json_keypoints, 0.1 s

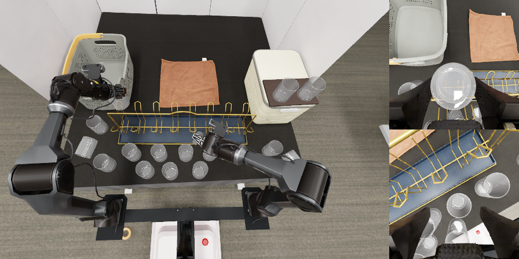R 229 -114 147, 29 -13 -95, -53 -85 -5, 97. L 431 279 247, 46 -14 -87, -5 -99 13, 67. Camera 0 0 850, 40 -6 -92, -5 -100 4
{"right": {"points": [193.6, -98.1, 260.8, 259.5, -64.0, 149.8, 197.9, -163.3, 144.4]}, "left": {"points": [375.4, 296.2, 351.9, 428.8, 236.1, 252.8, 433.3, 322.3, 241.2]}}

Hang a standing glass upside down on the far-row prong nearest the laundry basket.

{"right": {"points": [191.0, -98.4, 252.9, 256.9, -69.3, 140.4, 194.8, -169.3, 139.7]}, "left": {"points": [382.0, 303.8, 348.5, 438.6, 255.4, 247.0, 444.1, 331.3, 242.4]}}
